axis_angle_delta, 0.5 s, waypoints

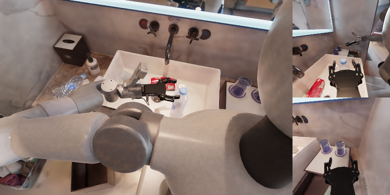R 356 -337 195, 93 22 -29, 23 -97 0, 71. L 288 140 281, 31 -95 -3, -95 -31 0, 69. Camera -95 159 804, 51 13 -85, 24 -97 -1

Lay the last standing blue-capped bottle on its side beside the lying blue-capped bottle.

left position: 0.6 -1.8 -1.2; gripper: 5.9
